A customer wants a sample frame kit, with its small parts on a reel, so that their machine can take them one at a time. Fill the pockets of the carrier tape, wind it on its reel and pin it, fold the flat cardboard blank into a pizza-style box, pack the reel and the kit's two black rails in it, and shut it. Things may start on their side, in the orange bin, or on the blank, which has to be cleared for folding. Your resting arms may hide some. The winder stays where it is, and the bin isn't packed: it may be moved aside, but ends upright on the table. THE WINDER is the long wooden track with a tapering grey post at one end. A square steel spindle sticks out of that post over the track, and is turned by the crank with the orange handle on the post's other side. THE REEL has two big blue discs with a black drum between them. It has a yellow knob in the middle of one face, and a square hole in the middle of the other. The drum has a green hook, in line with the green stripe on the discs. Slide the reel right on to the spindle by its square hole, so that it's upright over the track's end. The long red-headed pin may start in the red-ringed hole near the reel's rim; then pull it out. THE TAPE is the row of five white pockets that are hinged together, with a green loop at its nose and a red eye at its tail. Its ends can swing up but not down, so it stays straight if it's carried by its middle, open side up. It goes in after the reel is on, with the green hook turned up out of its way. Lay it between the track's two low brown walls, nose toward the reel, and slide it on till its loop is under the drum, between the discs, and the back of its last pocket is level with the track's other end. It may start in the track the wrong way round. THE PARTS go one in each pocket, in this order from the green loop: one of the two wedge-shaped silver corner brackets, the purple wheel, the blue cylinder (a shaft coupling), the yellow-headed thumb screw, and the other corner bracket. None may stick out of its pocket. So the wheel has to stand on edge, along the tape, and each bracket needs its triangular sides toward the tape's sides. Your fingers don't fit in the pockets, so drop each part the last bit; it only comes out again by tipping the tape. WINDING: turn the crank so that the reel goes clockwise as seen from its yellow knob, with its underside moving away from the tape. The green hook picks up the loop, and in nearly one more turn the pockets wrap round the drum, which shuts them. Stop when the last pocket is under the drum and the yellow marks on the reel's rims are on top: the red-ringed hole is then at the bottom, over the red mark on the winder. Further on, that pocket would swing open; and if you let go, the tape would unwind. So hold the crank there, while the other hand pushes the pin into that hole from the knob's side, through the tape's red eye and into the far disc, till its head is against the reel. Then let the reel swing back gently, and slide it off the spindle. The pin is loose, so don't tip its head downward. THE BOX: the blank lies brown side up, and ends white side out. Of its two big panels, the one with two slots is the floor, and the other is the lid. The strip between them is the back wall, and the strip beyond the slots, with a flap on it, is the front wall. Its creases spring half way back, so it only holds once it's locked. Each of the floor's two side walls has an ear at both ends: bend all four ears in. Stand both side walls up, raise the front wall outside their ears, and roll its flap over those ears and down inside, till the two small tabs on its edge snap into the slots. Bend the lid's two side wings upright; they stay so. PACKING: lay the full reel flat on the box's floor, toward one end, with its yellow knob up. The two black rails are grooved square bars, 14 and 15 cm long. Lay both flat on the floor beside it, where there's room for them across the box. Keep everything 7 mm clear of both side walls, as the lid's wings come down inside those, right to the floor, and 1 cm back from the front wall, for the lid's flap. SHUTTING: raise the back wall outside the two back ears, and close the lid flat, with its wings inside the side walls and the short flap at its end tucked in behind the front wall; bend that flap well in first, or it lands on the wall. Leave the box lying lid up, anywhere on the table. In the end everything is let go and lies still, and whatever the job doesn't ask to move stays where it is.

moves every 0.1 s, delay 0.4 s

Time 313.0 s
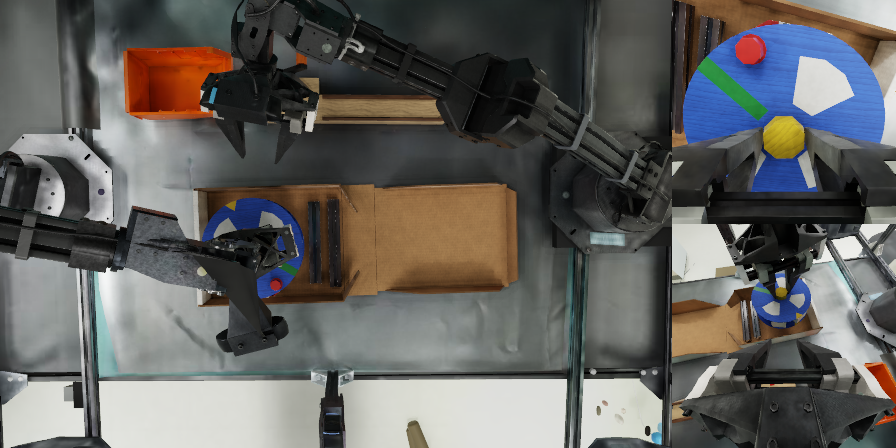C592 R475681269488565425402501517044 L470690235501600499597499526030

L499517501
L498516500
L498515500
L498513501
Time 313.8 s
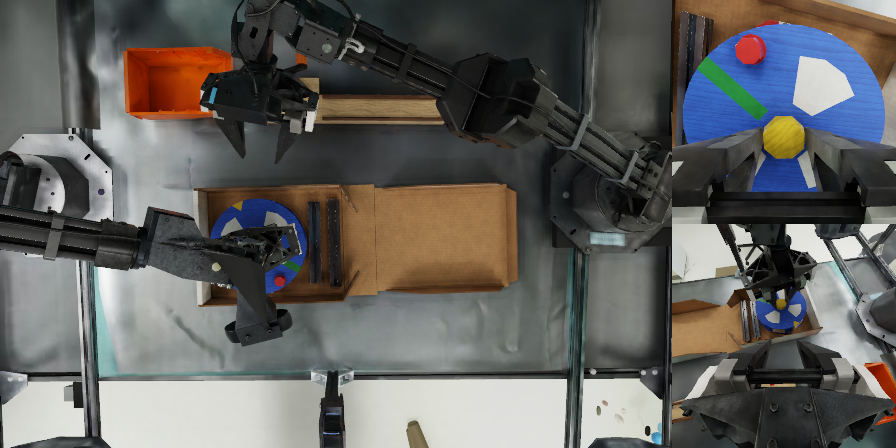C592 R475681269488565425402501517044 L470699235501600499597499526030

L498507501
L498506500
L498506501
L498505501
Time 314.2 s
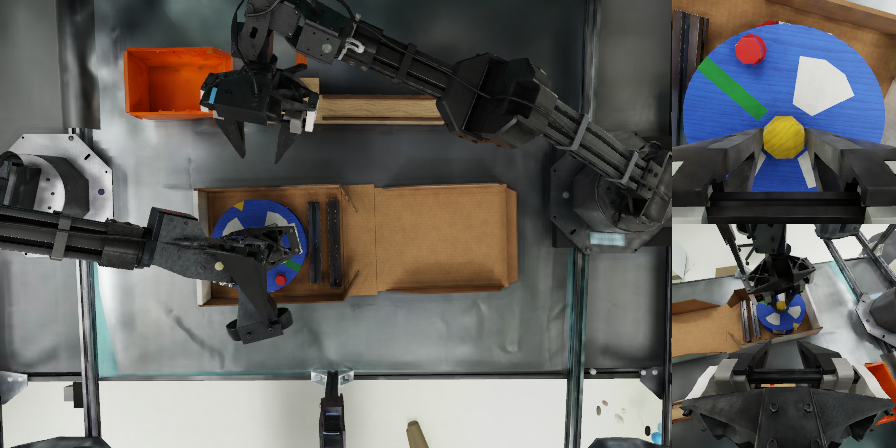C592 R475681269488565425402501517044 L470702235501600499597499526030

L498505501
L498504501
L499503501
hold
L499502499
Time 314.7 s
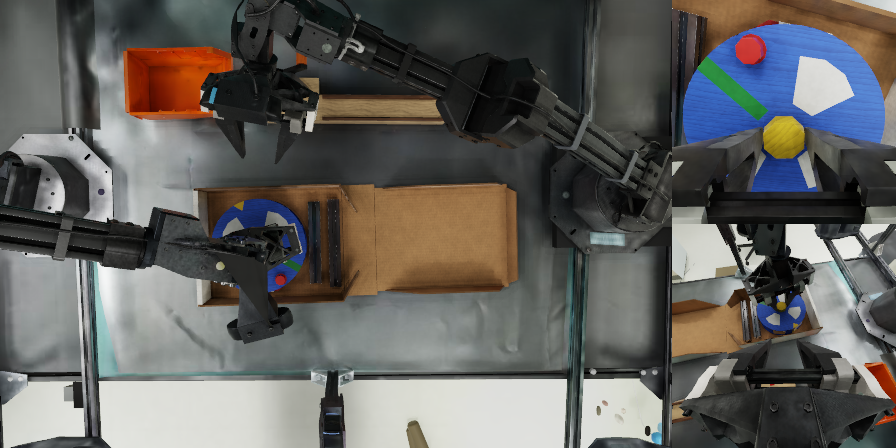C592 R475681269488565425402501517044 L470702235501600499597500526030

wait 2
R498510489 L499501500500501500518
R496520479500501500500 L499501500500501500518
R495519473 L500501500500501500514
R495513467501500502500 L501487500
R495514466 L501474499
R495514470500501502500 L503466499
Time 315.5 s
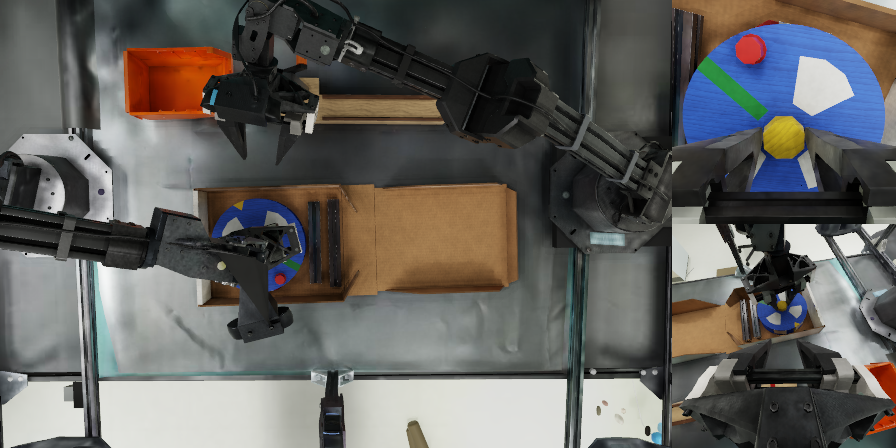C592 R475685268488565425402503518044 L470703235500600499597500526037

R496504481 L510459497500498495486
R497493492500500503500 L515455496500495494486
R499488498501499503500 L513465496499496495491
R499487500501500503500 L522479493499492492500
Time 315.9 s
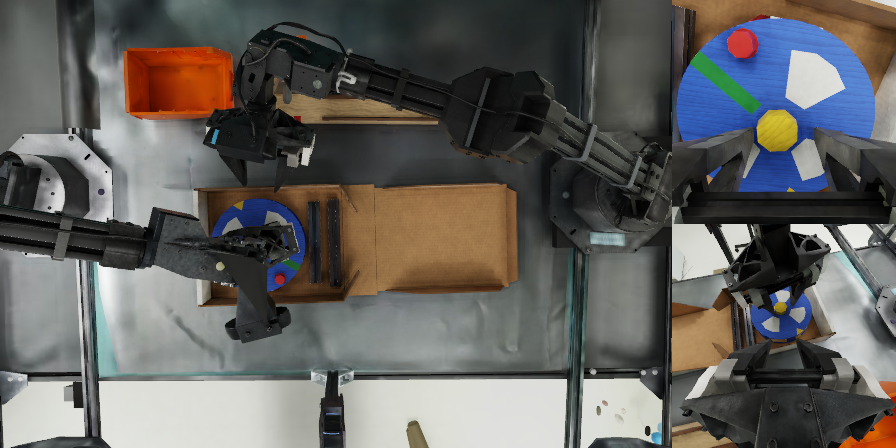C592 R473697256488565425402504520044 L469699235497600500597503526045

R499487500501500503500 L532490490499486488500
R499487501501500503500 L539495488498483486500
R499491501 L541497487498483486500
R500496500 L542497487497483486500
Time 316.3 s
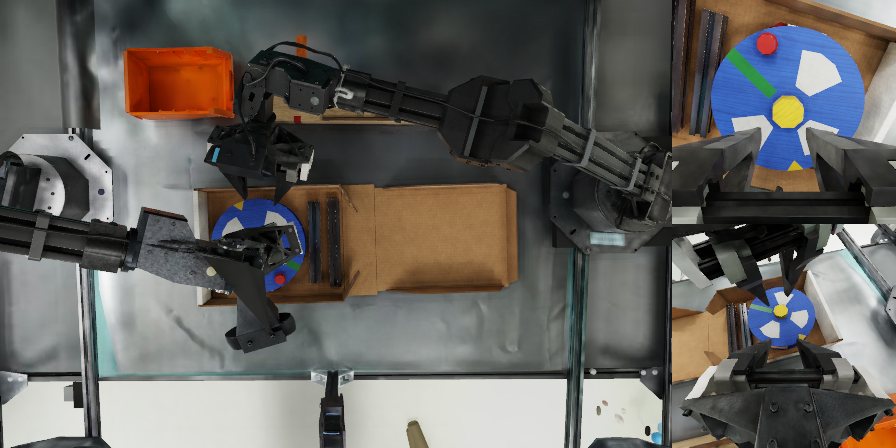C592 R472698254488565425402505520044 L472690235501600500595499531032

R500497500 L542497487497483486500
R500498500 L542497487496484485500
L542497486496484485500
L542496486495484485500
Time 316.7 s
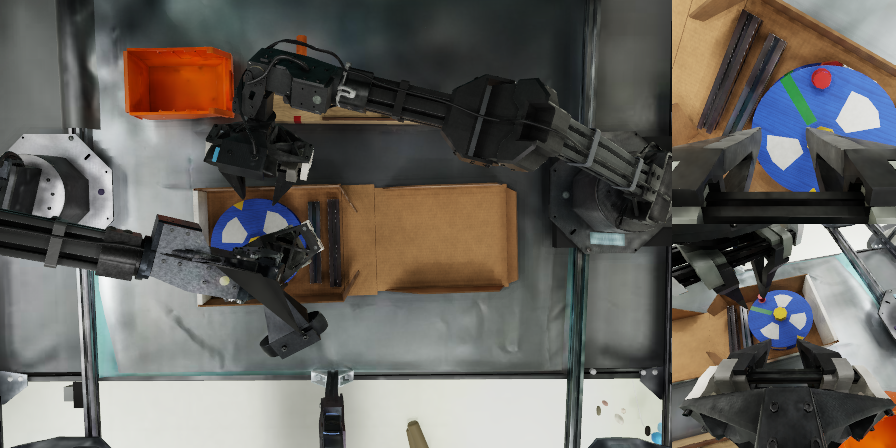C592 R472695254486565425402502520044 L484690232516599500583486554032

L542494486494484485500
L543494486493485485500
L543494486493485485500
L543492486492485484500
